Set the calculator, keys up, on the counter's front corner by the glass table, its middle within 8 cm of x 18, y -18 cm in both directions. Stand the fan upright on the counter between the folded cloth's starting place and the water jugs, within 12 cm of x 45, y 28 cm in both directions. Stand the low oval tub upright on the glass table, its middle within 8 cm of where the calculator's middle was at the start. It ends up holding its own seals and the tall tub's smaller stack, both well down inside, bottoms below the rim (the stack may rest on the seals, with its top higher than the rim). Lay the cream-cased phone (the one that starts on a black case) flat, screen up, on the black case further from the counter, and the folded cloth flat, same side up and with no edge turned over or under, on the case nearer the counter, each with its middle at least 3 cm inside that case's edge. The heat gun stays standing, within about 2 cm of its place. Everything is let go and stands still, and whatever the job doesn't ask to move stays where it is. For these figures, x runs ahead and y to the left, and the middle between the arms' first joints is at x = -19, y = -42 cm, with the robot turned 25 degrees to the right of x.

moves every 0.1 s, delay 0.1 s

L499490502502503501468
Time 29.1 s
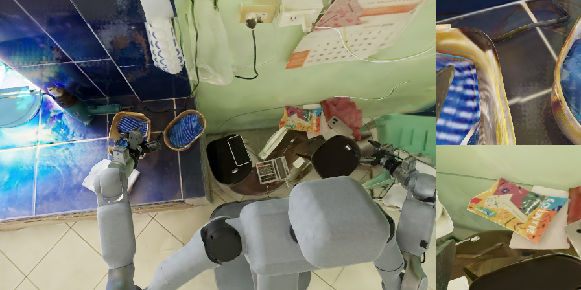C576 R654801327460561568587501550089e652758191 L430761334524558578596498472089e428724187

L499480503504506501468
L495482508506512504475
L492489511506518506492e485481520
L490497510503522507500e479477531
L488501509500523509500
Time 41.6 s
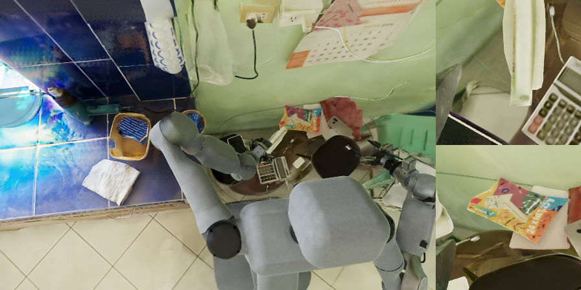C576 R654801327460561568587501550089e652758191 L556824332544576548573500432080e459701311

L511510505
L504503504
L500500504
L501499503
L501499502
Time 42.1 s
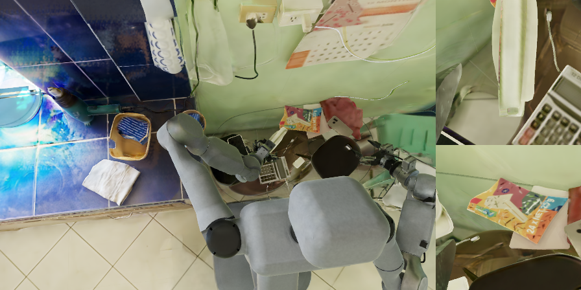C576 R654801327460561568587501550089e652758191 L560828333544575550575499434080e463710313

L500499502
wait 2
L506509508
L512517515
L517525521
L518529524
L514526521e511526502
L510520516e507522500
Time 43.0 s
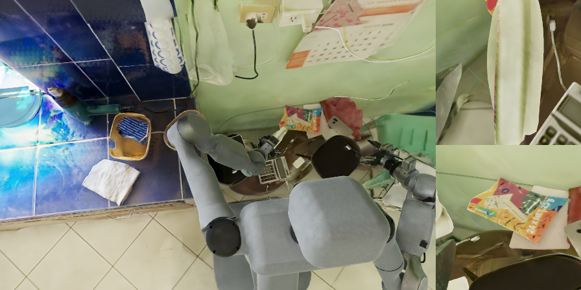C576 R654801327460561568587501550089e652758191 L567838341545575550575499434080e469717316

L507514510
L506510507
L503506504
L502503502
L502502500500501500460
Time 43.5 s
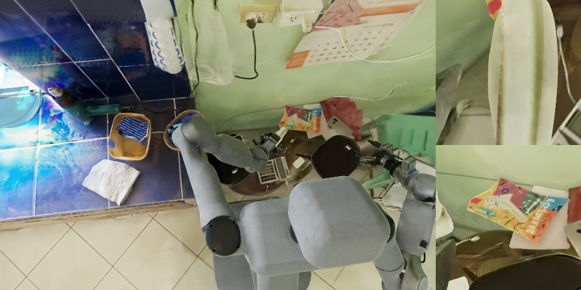C576 R654801327460561568587501550089e652758191 L570843345544574550575500434080e472723316

L501501500500501500460
L500501500500501500460
L500501499500500500460
L499501499500500501460
L499501499500500501461
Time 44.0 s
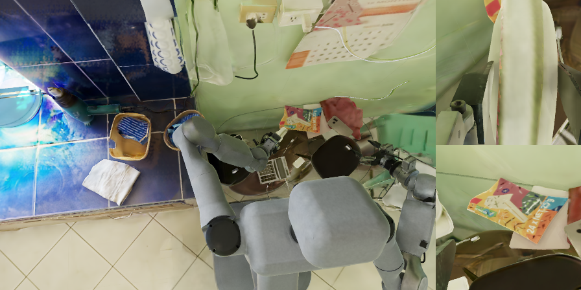C576 R654801327460561568587501550089e652758191 L570843345545574550575499434040e472723316

L499501499500500500461
L499501499500500500461
L499495499
L499489499
L500478500
L504469502
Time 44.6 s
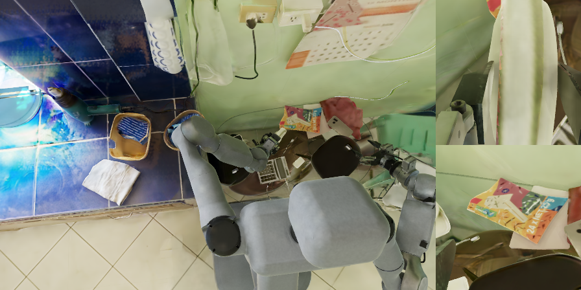C576 R654801327460561568587501550089e652758191 L569842344543575549575500434040e471722316

L506467503
L507471503e489489497
L505482503e491496497
L505489503
L505493502
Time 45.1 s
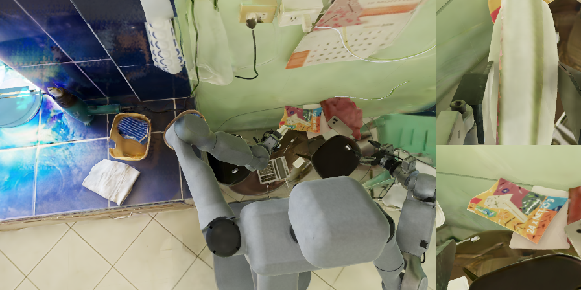C576 R654801327460561568587501550089e652758191 L569833344543575549575500434040e468716315

L505494502
L505494503
L505494503
L504495502
L502497501
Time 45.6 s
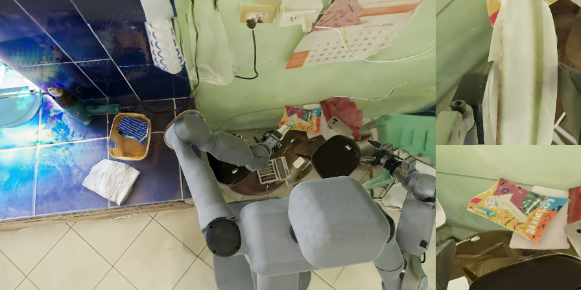C576 R654801327460561568587501550089e652758191 L570832345544575550575500434040e468716315

L501498501
hold
hold
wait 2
L500489496
L500478492
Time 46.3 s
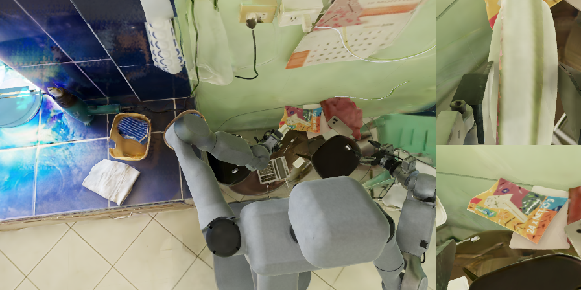C576 R654801327460561568587501550089e652758191 L570831345544574550575500434040e467715315

L496460487499503500490
L492449484499504500490
L485439485499505500490e462459477
L481436484499506500490e456457468
L474436485499506499490
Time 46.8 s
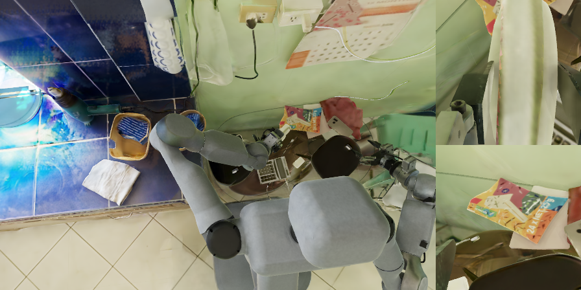C576 R654801327460561568587501550089e652758191 L565809339546576546571499430040e455700308

L472436486499506499490
L466440486499504500490
L465440487500503500490
L462443486500502499490
L460445486e460489420
